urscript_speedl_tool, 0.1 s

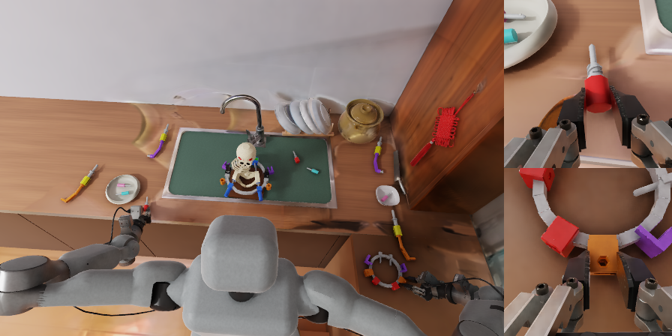R 591 1207 262, -49 79 37, 60 0 80, 24. L -470 1209 573, -7 62 78, 100 0 8, 20. Camera 1227, 0 84 55, 100 0 0

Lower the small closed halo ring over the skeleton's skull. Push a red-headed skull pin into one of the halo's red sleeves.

speedl(in_tool([0.145, 0.007, -0.099, 0.00, 0.00, 0.00]), a=5) # right
rq_move(222) # right
speedl(in_tool([0.125, 0.045, -0.092, -0.13, -0.01, 0.02]), a=5) # left
rq_move(235) # left
